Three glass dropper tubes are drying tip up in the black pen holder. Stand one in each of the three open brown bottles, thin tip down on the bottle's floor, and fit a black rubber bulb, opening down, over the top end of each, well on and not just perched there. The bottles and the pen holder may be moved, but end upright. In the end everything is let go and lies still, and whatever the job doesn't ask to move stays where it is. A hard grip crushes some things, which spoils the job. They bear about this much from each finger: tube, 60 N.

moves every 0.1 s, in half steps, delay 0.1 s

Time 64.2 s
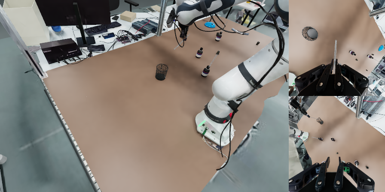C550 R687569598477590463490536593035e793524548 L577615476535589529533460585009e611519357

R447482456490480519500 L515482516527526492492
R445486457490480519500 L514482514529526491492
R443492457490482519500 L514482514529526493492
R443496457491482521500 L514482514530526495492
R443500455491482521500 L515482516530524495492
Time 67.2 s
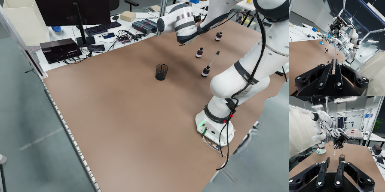C550 R618573536454534418413500549035e765543558 L597591495577512563556439444009e601520367

R489508489 L502498516
R492504490 L501498515
R491504488 L503496514
R492506490 L504496516
R493506494 L500500511
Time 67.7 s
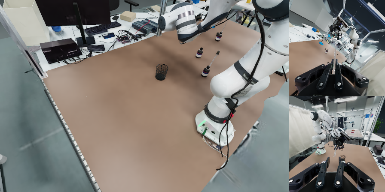C550 R617574533454534418413500549035e764543558 L598590498577512563556439444009e601520368

R496502500 L498502507
L498502505
L498500505
L498500505
L498500505
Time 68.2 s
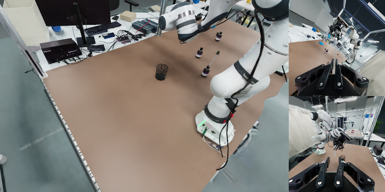C550 R616574533454534418413500549035e764543558 L598590498577512563556439444009e601520368

hold
hold
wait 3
R497506493
R492510486
R486516475499498498500
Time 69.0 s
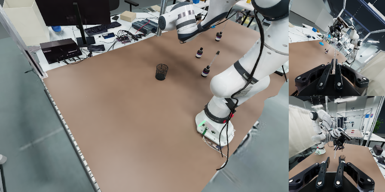C550 R616575532454534418413500549035e763544557 L598590499577512563556439444009e601520369

R484518470
R480518465
R480516465
R487508477
R489506483
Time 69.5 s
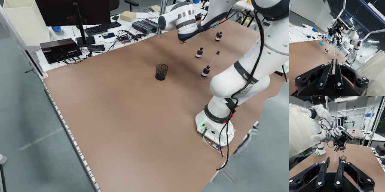C550 R611579523455534417412501548035e759546556 L598590499577512563556439444009e601520369

R490506485
R488510481
R490508485
R494504489
R494502489
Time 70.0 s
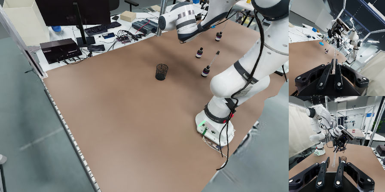C550 R609581519455534417412501548035e757548555 L598590499577512563556439444009e601520369

R495504491
R495504493
R495504491
R496502491
R498502494
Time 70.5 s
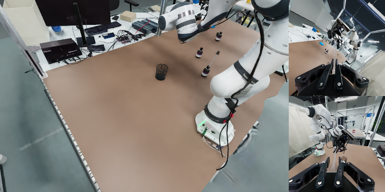C550 R608582517455534417412501548035e756549554 L598590499577512563556439444009e601520369

hold
R501500502500500500464
R503500501500500500464
R503500501500500500467
R502500499500500500478
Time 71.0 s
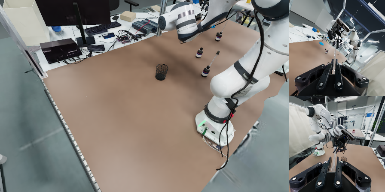C550 R607582517455534418412501548016e756549554 L598590499577512563556439444009e601520369

R502500499500500500488
R502500499500500500490
R500500500500500500490
R500500500500500500490
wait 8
L499500498501500502520
L499500498501500502520
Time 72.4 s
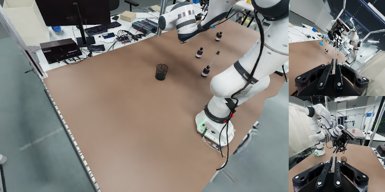C550 R607582517455534418412501548010e756549554 L598590499577512563556439444009e601520369

L499500498500500500520
L506498498500502500510
L504500499
hold
hold
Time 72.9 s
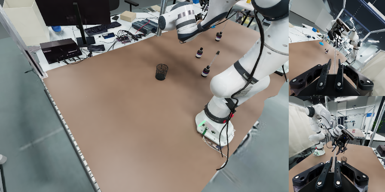C550 R607582517455534418412501548010e756548554 L598590499577513563556439444029e601520369

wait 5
R506496511 L496504489
R512490521 L490508478
R524488536 L482514464
R533490541 L480514458
R539506535506500498490 L496498478503500501500
R540518528512500493490 L514478497
